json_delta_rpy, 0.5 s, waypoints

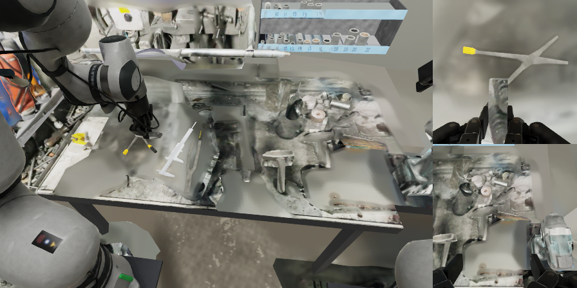R 355 -376 391, 48 1 -88, 0 -100 -1, 89. L 478 360 69, 0 0 -100, 100 -8 0, 27. Camera -103 2 704, 65 12 -75, 13 -99 -4

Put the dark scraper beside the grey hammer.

{"left": {"position": {"x": -12.9, "y": -68.1, "z": 11.3}, "rotation": {"roll": 0.0, "pitch": 0.0, "yaw": -10.5}, "grip": 0.00}}
